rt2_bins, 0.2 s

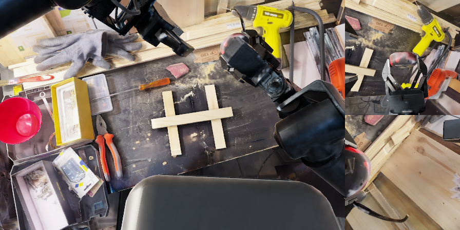R 461 -104 181, 73 36 -58, 66 -58 48, 69. L 432 30 251, -4 -62 -79, -83 -42 37, 53. Camera 151 36 836, 19 1 -98, 5 -100 0

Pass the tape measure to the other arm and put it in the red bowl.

0 118 165 133 147 100 123 189 127 116 112 128 127 128 124
